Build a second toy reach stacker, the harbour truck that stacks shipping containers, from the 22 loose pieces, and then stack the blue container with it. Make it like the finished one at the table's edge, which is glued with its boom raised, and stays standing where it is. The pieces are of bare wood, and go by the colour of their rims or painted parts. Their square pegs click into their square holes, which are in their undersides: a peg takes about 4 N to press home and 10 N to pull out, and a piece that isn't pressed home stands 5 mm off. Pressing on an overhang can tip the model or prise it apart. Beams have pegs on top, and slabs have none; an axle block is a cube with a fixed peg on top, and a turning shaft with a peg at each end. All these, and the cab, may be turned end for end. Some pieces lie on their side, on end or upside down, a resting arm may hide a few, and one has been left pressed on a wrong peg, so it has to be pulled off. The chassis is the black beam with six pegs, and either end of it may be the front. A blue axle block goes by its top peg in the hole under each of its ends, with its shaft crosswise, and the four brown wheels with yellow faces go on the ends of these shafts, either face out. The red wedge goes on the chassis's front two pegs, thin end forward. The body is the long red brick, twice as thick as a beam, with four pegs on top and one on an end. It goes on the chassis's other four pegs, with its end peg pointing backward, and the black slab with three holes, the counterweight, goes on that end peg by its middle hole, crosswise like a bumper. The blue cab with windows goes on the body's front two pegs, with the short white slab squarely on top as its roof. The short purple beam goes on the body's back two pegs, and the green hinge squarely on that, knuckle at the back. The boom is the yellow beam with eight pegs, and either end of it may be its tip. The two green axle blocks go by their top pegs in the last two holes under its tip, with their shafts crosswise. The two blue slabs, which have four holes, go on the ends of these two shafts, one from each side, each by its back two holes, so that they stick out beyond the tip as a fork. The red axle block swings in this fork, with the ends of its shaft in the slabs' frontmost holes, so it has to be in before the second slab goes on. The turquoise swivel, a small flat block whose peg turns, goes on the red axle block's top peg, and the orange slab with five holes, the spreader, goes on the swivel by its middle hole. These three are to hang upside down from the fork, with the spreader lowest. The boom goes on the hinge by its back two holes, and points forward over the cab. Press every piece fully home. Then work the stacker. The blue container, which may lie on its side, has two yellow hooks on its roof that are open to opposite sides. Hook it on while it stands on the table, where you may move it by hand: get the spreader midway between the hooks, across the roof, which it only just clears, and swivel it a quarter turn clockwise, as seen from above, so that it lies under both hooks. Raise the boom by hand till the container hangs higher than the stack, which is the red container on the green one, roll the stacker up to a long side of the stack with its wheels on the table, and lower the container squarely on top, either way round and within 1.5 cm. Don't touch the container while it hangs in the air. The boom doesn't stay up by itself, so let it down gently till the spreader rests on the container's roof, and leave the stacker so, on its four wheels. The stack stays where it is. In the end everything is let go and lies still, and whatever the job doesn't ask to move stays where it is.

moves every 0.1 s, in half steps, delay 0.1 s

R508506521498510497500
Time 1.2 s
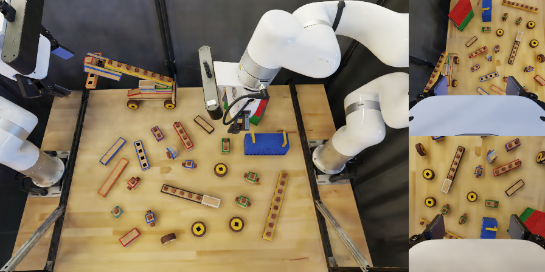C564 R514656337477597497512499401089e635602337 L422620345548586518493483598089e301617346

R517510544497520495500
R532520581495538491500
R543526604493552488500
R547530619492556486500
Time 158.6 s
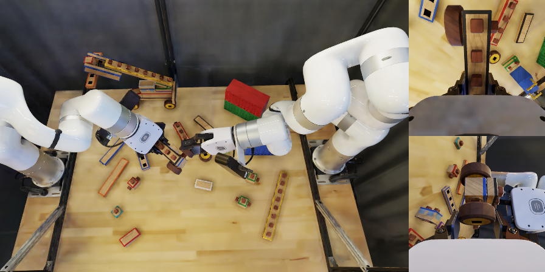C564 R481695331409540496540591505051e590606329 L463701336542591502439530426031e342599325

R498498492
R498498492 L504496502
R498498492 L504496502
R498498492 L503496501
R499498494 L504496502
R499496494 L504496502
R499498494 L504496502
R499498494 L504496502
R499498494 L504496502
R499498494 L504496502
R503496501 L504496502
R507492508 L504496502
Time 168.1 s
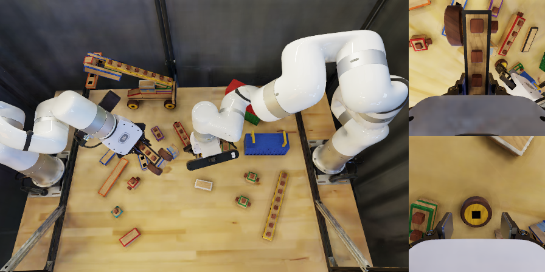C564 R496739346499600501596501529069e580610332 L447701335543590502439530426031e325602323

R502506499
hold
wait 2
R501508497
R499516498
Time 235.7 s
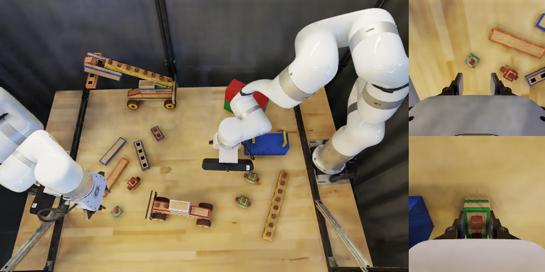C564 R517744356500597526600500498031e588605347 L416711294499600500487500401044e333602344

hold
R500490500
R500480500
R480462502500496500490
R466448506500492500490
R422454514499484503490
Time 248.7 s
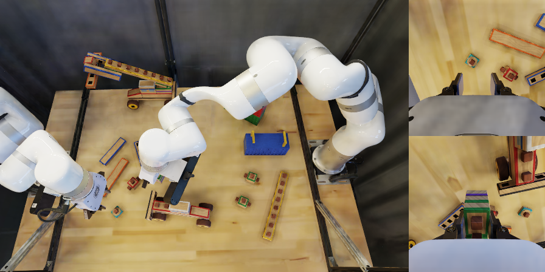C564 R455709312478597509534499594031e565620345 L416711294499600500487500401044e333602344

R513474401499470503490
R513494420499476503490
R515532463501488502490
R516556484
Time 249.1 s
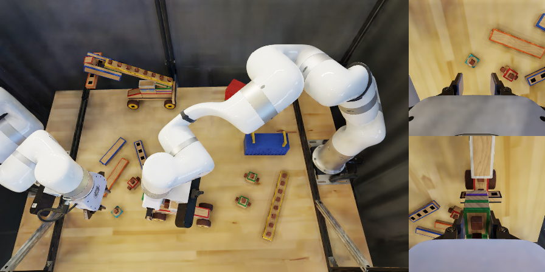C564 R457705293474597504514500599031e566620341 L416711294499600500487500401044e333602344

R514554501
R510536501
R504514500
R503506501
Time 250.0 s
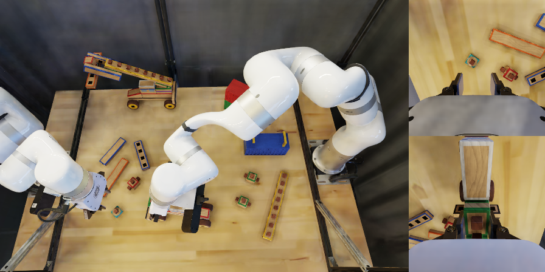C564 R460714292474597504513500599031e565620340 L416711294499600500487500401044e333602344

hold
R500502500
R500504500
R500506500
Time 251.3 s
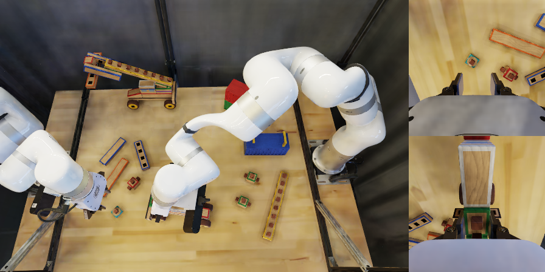C564 R460716292474596504513500599031e564621340 L416711294499600500487500401044e333602344

R504514502
R507514503
R507514503
R507512503
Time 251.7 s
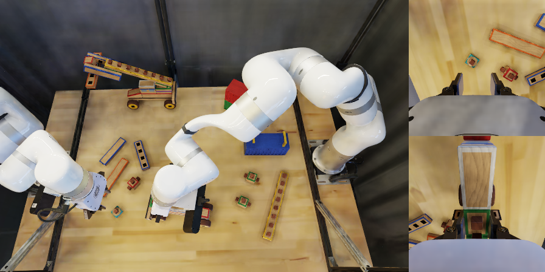C564 R460718292474597504513500599031e564621340 L416711294499600500487500401044e333602344

R507512503
R508512502
R508512502
R507512503
R507512503
R507512503
R507512503
R507512503
R503506501501500497514 L504506511500484500505
R500502500501500497514 L512514523500468500505
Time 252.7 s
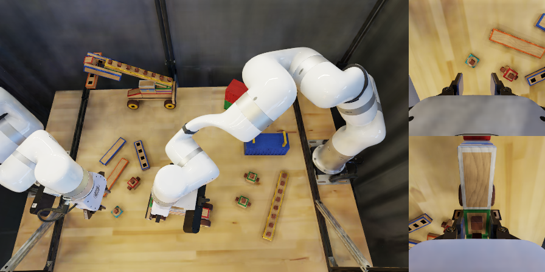C564 R461718292474597504513500599032e564621340 L416711294500600500490500401045e333601344

R499498498500500500511 L519526544500440500500
R498494497 L527536561500416500500
R499484498 L527542570501412502500
R500470500 L529542571501410502500
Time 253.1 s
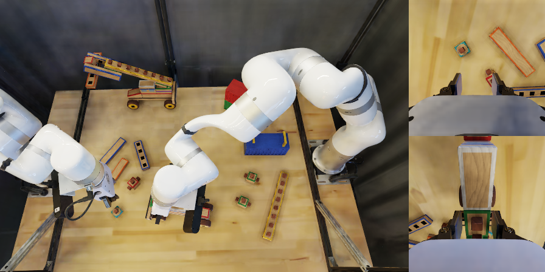C564 R461718292475597504513499599044e564621340 L422716304501600500540499408048e335600340

R513448499 L527542570501410502500
R531438500499500498500 L527544570501410502500
R571458502500498496500 L530544570499410503500
R605482505499498494500 L530542570499410503500
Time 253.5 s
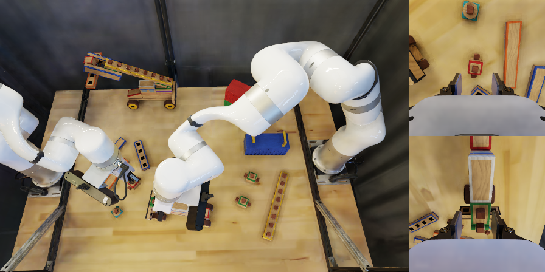C564 R466709293477597504513500599044e571616341 L429725319501600500591499458048e343599334

R631498508500498488500 L530542570501410502500
R632500510501498490500 L529544569501412502500
R632500510501498490500 L521550555501434502500
R635502513501498490500 L515554540501454502500
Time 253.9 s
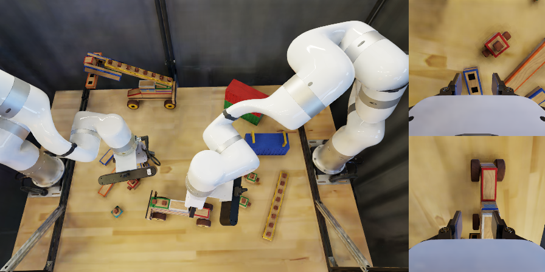C564 R491707295484599501513501599044e589605341 L436733333501600500597499523048e356599330

R634502514502498492500 L503544521500476504500
R633502516504500491500 L496532509
R630502518502500492500 L498516501
R626500520502500492500 L497506499
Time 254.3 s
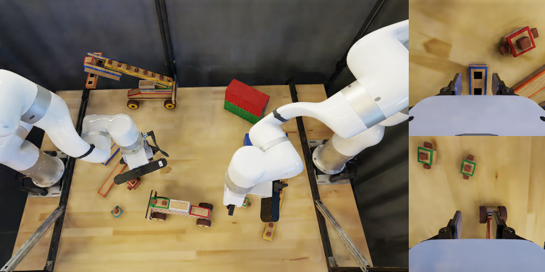C564 R516708296492600500513501599044e612600334 L437740337500600500592500538048e365601328

R624500524502502492500
R620498522500502493500
R588500520
R555500514502500499500
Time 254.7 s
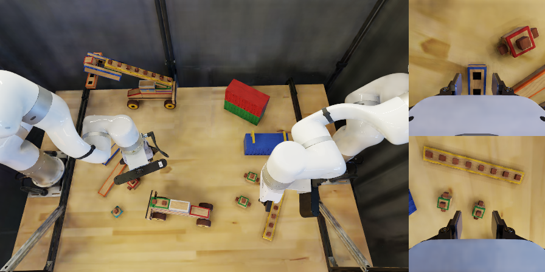C564 R546708300500600500512500599044e640604330 L437741337500600500593500538048e366601327

R527500507
R505498501
hold
hold
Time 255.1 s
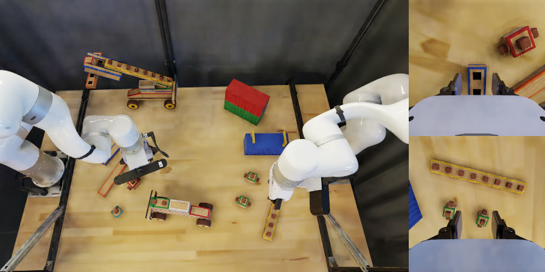C564 R551708301500600501512499599044e647607331 L437741337500600500592500538048e366601327

hold
L500506500
L498512501
L498518501
L498518501
L497514499
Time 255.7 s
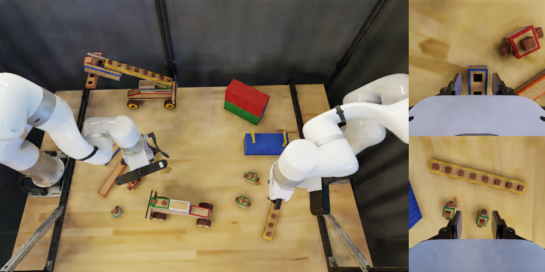C564 R551708301500600501512499599044e647607331 L437744337500600500592500538048e368602327

L497508499
L498504501500500500470
L498502501500500500470
L499502498500500500479
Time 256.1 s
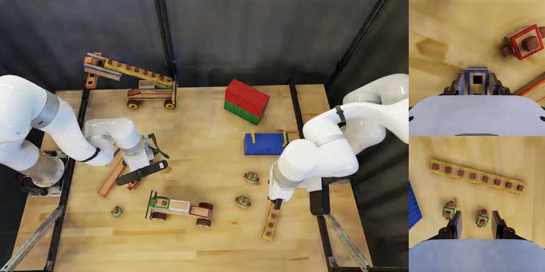C564 R551708301500600501512499599044e647607331 L437745337500600500592500538040e370602326

L499500498500502500489
L499500498500502500489
L499500498500500500488
L498500501
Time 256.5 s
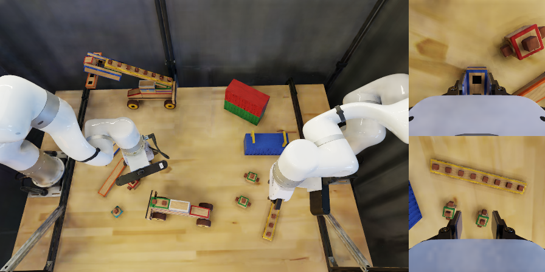C564 R551708301500600501512499599044e647607331 L437745337500600500593500538031e370602326

L498500501
hold
hold
R485492509499510510506 L500490500
R470482520496520521506 L500480500
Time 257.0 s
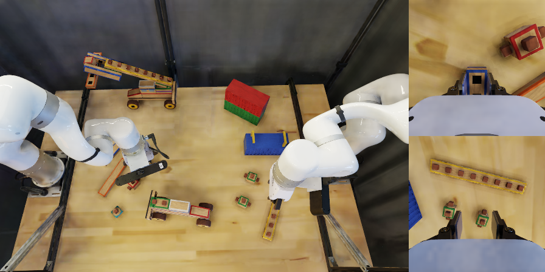C564 R550708301499600501514500599045e648608331 L437745337500600500593500538031e368602327

R448466538492534537500 L515446498500502488490
R427452550489546553500 L526416496500504477490
R421446559483548557500 L547394493503510454490
R422448560478548557500 L563384488505514434490
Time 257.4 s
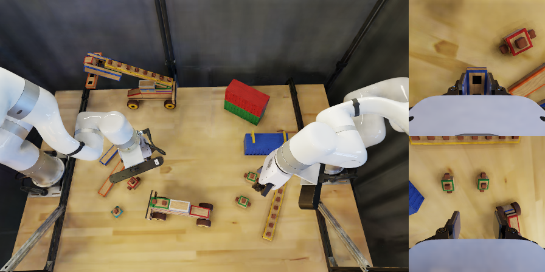C564 R537699308467594497538516591049e659614329 L441732337513599501593487535031e356599330

R425450561471546557500 L562382484507514430490
R427454557467540554500 L561384485509514429490
R442468551471532541500 L553400483510514438490
R456484540475522529500 L541422483512510449490
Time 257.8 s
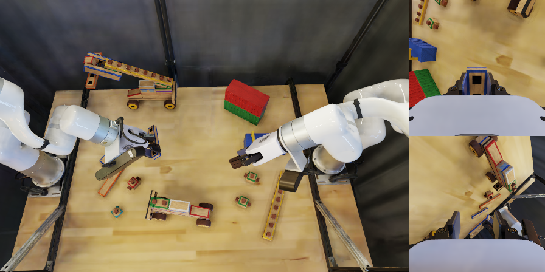C564 R519685320428569495549556567049e662617332 L455707335562579504576439525031e339599330

R459484533474518527500 L543426479514510452490
R459488533473518525500 L542430468515514454490
R460492535472516524500 L544426472514510452490
R462498541473514521500 L544432476512508453490
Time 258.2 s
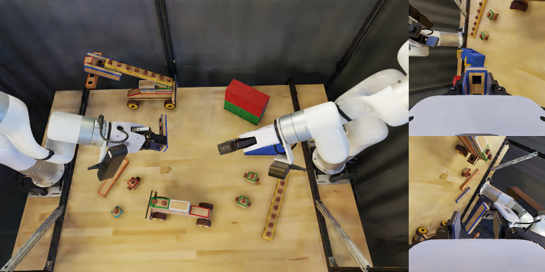C564 R509677324412547493538579548049e644606346 L466687334588547506546412513031e346599323

R459496552471516522500 L549430473513508451490
R456492552470516525500 L549430485510504450490
R447486555466514529500 L542448484507504461490
R439480557462514534500 L534464494505500474490
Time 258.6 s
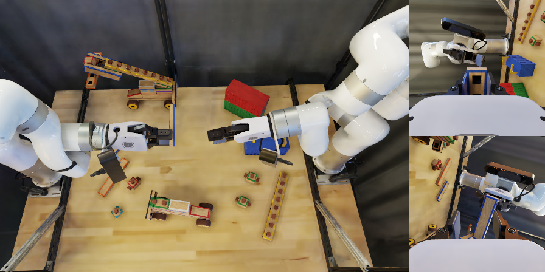C564 R500670330403523491521595523049e619601350 L475669330599509505509400501031e367601330

R432486557471512529500 L520484498502500487490
R427492538481506523500 L507498500
R448498522491502512500
R470506501
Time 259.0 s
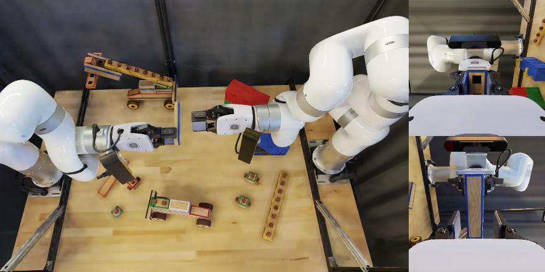C564 R487665340400501494501600500049e592604336 L478666329600500505500400500031e375604333

R488502500
hold
hold
hold
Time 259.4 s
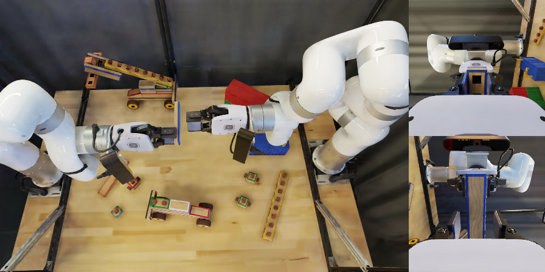C564 R484666340400500494500600500049e588606334 L478666329600500505500400500031e375604333

hold
R488502500500502500500
R478502499
R471502494
R467500496
R477500497
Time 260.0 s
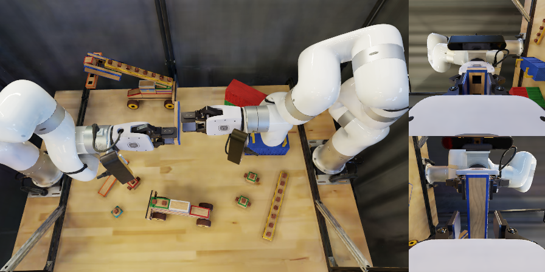C564 R481666340400500495500600500049e586607333 L478666329600500505500400500031e375604333

R487500498
R493500500501500502471
R497500499501500502471
R500502500502500499479
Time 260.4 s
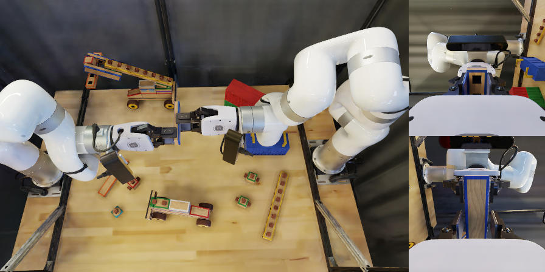C564 R477666339400499495499600500036e584608332 L478666329600500505500400500031e375604333

R500502500502500499489
R500500500500500500489
R500500500500500500489
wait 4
L500500500500500500516
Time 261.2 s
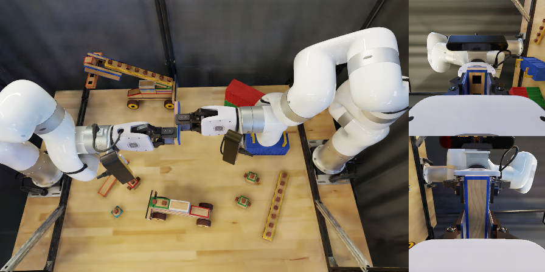C564 R477666339400500495500600501031e584608332 L478666329600500505500400500031e375604333

L500500500500500500516
L500500500500500500513
hold
hold
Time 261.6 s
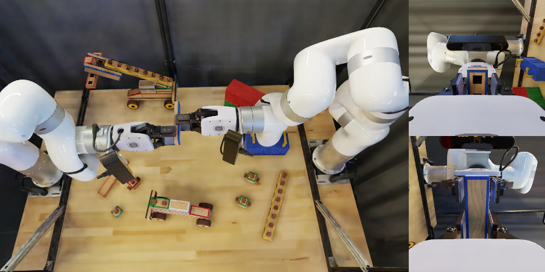C564 R477666339400500495500600501031e584608332 L478666329600500505500400500046e374604333

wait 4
L486500499
L471500499
L441506495500500507500
L418510495499500514500
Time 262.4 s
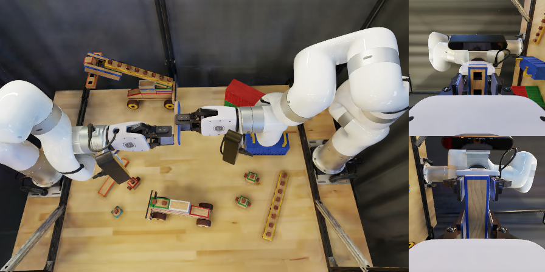C564 R477666339400500495500600501031e584608332 L474666329600501505501400501046e370603331

R488500507500500496490 L426510493502502522500
R478502513500500493490 L446512495501500530500
R479496515502502480490 L451502499503498528500
R485498509503500466490 L451496499504500526500
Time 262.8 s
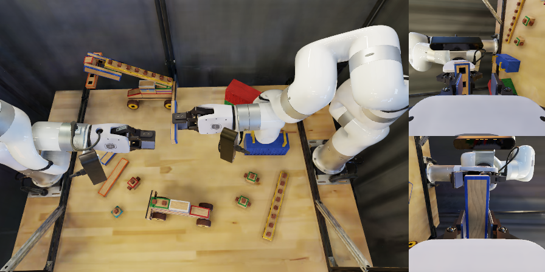C564 R474668341400507495507600502031e587607334 L460672328597524504523403502046e343600321

R493480509501500467490 L455494506501500525500
R496482509501502467490 L462492511500498523500
R498480501501500467490 L466490513498496524500
R500480496501498467490 L465496507496496525500
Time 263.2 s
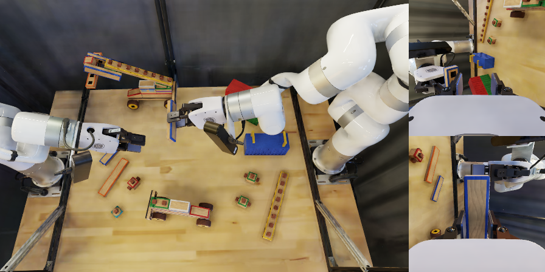C564 R472670343407537497537593505031e606601344 L451676327588547504547412500046e310609319

R497478490498496466490 L463494504495498526500
R496480486502496464490 L458502499496500533500
R495478487504496463490 L457500498497500534500
R493482469505492462490 L456504496496500537500
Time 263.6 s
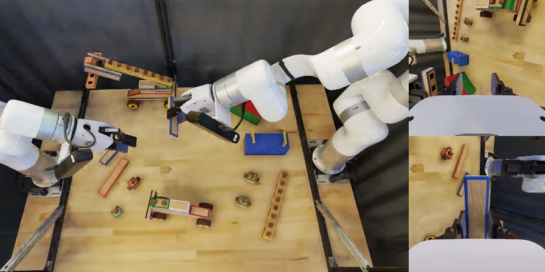C564 R473670345423564497564577505031e616600346 L441680328572569504569428503046e295620332

R492482486504496460490 L440514494496500551500
R492486498505498457490 L424524494495500566500
R488484500505498457490 L426522493496500568500
R489488502504498456490 L425528496496500568500
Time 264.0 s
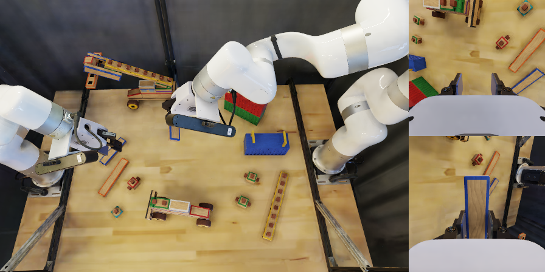C564 R474670343450587497586550509031e611600343 L425686327535594502594465505046e297619340

R485488502504496456490 L446522495496500551500
R483490503504496456490 L466516497498500536500
R478494506503490459490 L484508500500500519500
R472496507504484460490
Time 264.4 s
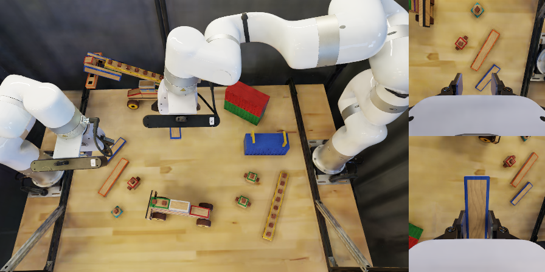C564 R475669343485599499598515514031e592604341 L414691326501600500600499505046e308610340

R463528513505478476490
R453558514501470495490
R478598513500484496490
R489624504
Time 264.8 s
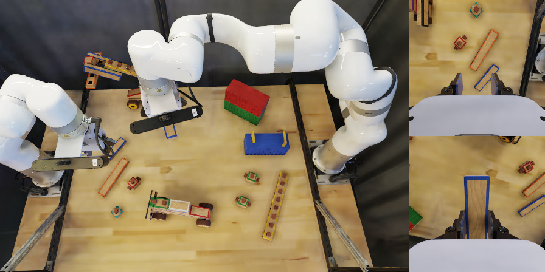C564 R469675346500600500595500530031e575612341 L414691326500600500600500505046e310609340

R501638502
R502640503
R500638504
R502638503
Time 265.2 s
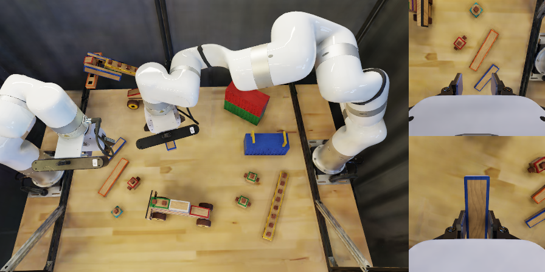C564 R465704348499600500595501531031e570616342 L414691326500600500600500505046e310609340

R502638503
R502636503
R503622501
R504606500
